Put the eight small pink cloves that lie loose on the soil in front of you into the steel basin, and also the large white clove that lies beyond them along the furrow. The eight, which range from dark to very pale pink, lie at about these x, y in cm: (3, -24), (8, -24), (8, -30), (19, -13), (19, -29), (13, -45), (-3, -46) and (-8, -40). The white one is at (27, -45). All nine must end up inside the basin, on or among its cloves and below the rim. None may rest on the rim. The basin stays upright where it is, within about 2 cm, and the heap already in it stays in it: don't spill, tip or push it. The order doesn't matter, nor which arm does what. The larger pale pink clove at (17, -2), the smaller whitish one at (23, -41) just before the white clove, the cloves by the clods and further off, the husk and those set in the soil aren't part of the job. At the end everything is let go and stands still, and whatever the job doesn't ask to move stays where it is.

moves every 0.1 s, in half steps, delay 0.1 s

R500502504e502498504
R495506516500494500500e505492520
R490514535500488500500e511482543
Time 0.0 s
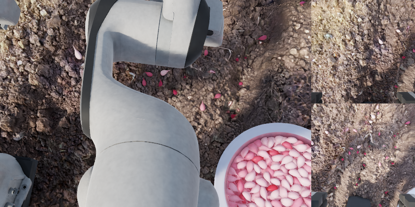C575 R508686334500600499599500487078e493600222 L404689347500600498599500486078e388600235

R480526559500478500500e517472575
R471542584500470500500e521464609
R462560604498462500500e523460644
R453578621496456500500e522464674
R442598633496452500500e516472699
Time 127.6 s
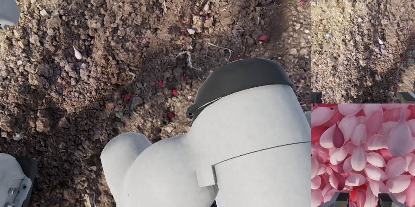C575 R581749260498600499577501436031e527600262 L404689347500600498599500486078e388600235

R475422581
R455408609504502496500
R441400621506504496500
R438410604506504496500
R441424581506504496500
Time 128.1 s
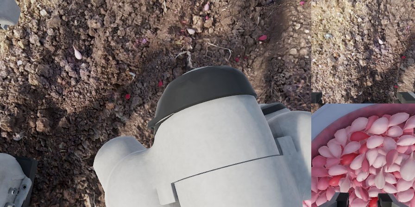C575 R578738277498600498577500437031e516596257 L404689347500600498599500486078e388600235

R448442557504502496500
R455456541504502496500
R462466532
R466470526
R473476516
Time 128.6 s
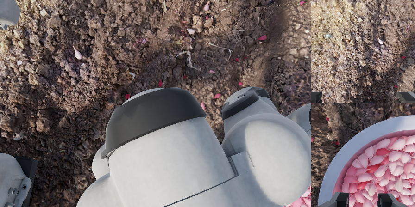C575 R573731286498600500577501436031e506594252 L404689347500600498599500486078e388600235

R475480515
R475484513
R473486516
R471486518
R471486518
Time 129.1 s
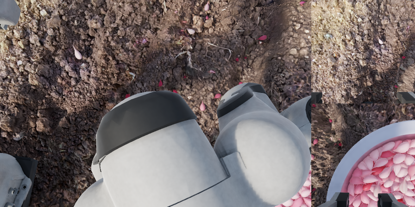C575 R572731289498600500577501436031e505594251 L404689347500600498599500486078e388600235

R473486512
R477486509
R480486503
R482486501
R482486501
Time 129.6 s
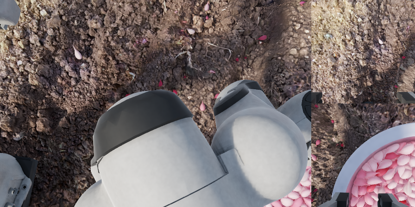C575 R571730290498600499577501437031e504594251 L404689347500600498599500486078e388600235

R482486501
R484488501
R488490499
R494492500
R500496498
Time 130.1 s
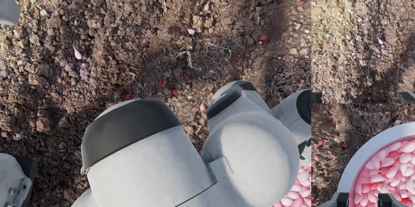C575 R568729291499600500577501436031e502594249 L404689347500600498599500486078e388600235

hold
R504502498
R504504496
R504504498
R504504498
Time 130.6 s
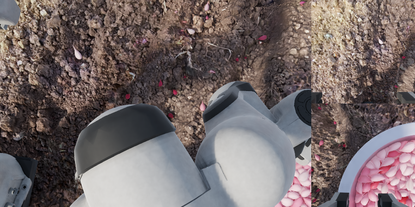C575 R568728291500600501577500436031e500594248 L404689347500600498599500486078e388600235

R504504500
R504504500
R504504500
R504504500
R504504500
R504502500
R506500502
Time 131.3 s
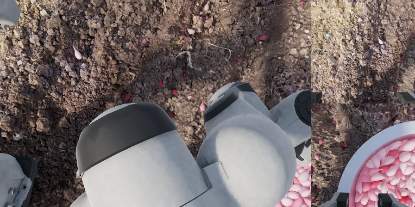C575 R568729290499600500577501436031e501594249 L404689347500600498599500486078e388600235

R506498502
R504498502
hold
hold
hold
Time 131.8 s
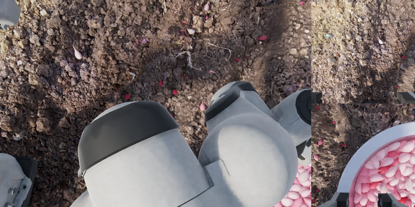C575 R568729291500600500577500436031e502594251 L404689347500600498599500486078e388600235

R500506506500496500500e508500508
R497520524498488498500e524502528
R489542551498474498500e551504559
R479568583496460496500e578512597
R461598608496448498500e598526636
R440624625498440500500e610544669
R418642627498436502500e607566689
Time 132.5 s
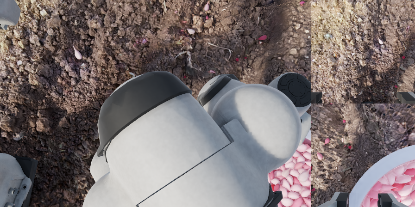C575 R563738304502600498590497457031e510597264 L404689347500600498599500486078e388600235

R401652618500436502500e594584698
R392652602500440502500e572598693
R393640578502446504500e552602673
R411618555502456504500e533594642
R440584534502470502500e518574599
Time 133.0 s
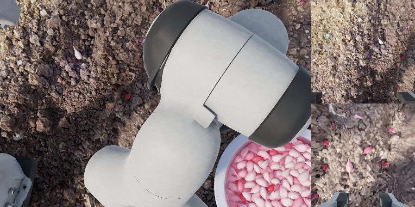C575 R540763322499600499600501494031e522608291 L404689347500600498599500486078e388600235

R475548519502484498500e508546559
R499522510502492496500
R512504505504498496500
R514498503504498496500
R514496501
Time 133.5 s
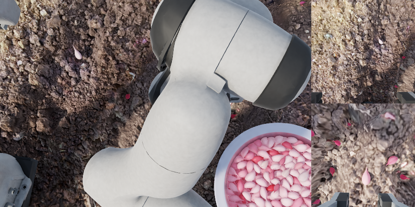C575 R536769325498600499600502501031e524616301 L404689347500600498599500486078e388600235

R512496499
R508496498
R506498496
R502498496
R500500496
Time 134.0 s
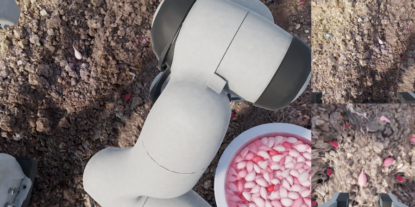C575 R537769325499600500600501502031e525616301 L404689347500600498599500486078e388600235

R500500496
R498500496
R498500496
R498500496
hold
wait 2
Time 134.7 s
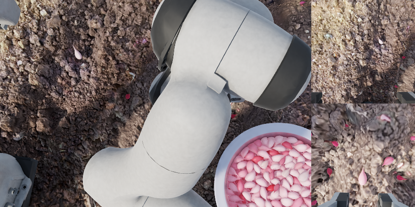C575 R537769325499600500600501502031e525617302 L404689347500600498599500486078e388600235

hold
R504518502500502496500
R506538506500502492500
R504556506499502490500
R498572508499500488500
R497576512499500490500
R499572512499500490500
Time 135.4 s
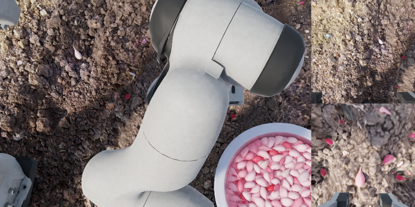C575 R538775324505600501600495501031e524622308 L404689347500600498599500486078e388600235

R503564514498502492500
R505550514498502494500
R505540516
R503530516
R501526516
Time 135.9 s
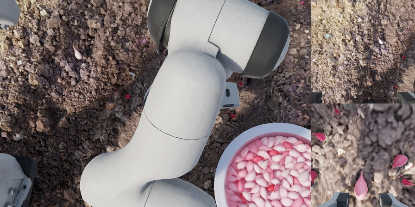C575 R538783323508600500600492502031e523631316 L404689347500600498599500486078e388600235

R499522514
R499522514
R497520512
R495520512
R493520510
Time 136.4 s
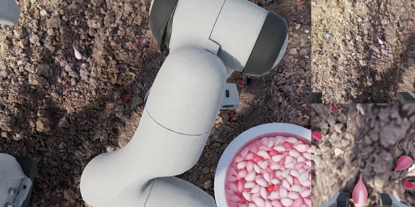C575 R538786323509600500600491503031e524634318 L404689347500600498599500486078e388600235

R494520508
R493516510
R493514512
R493510514
R495508514
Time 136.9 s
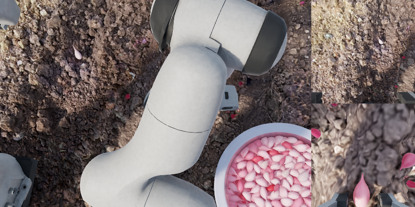C575 R538787323509600499600491503031e524636319 L404689347500600498599500486078e388600235

R495508516
R495508516
R493508514
R493506510
R493506510
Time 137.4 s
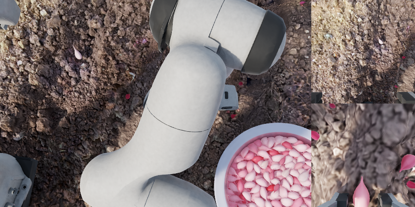C575 R538787323509600500600491500031e524636319 L404689347500600498599500486078e388600235

R493506510
R493506510
R493506510
R493506510
R493506510
R493506510
R493506510
R493506510
R493506510500498502495
R493506510500498502495
R493506510500498502494
